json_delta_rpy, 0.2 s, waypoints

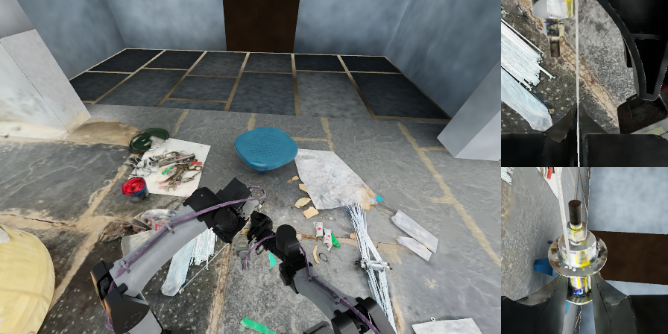R 355 -44 220, 65 75 -11, 9 7 99, 23. L 256 26 235, 24 -20 -95, -64 -77 0, 1. Camera -44 -53 876, 70 2 -71, 3 -100 0

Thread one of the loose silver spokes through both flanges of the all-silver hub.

{"right": {"rotation": {"roll": 0.0, "pitch": 0.0, "yaw": 0.1}, "grip": 0.00}, "left": {"position": {"x": 0.8, "y": 0.7, "z": 2.2}, "rotation": {"roll": 0.1, "pitch": 0.0, "yaw": -0.2}, "grip": 0.00}}
